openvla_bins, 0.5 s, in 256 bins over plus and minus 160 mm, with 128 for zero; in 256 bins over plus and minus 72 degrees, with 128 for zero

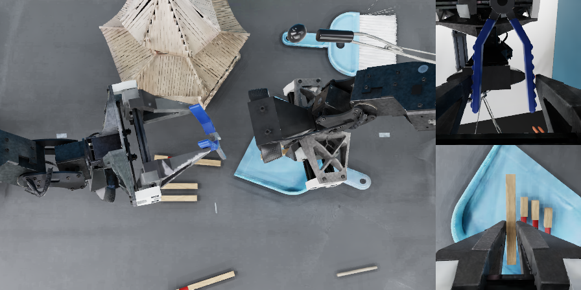R 110 7 756, -31 32 89, -18 -94 28, 7. L -29 -18 635, 96 -20 19, -25 -93 26, 52. Camera 809, -1 -27 -96

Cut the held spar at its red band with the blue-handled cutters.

35 173 123 128 127 141 0 28 145 124 128 130 131 184
